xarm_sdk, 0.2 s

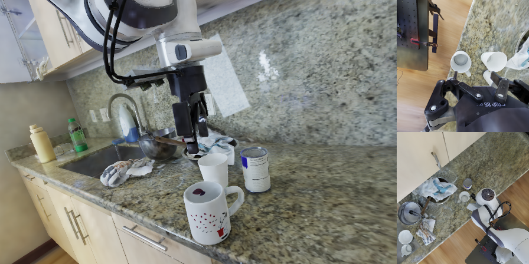R 443 -162 367, 3 2 -100, 98 17 3, 90. Camera 89 -351 499, 86 45 -25, 42 -89 -18
arm.set_servo_cartesian([442.6, -161.5, 366.7, 178.3, -0.8, 100.0])
arm.set_gripper_position(850)

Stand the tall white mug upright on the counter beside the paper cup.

arm.set_servo_cartesian([446.4, -162.9, 368.0, 177.9, -0.5, 100.1])
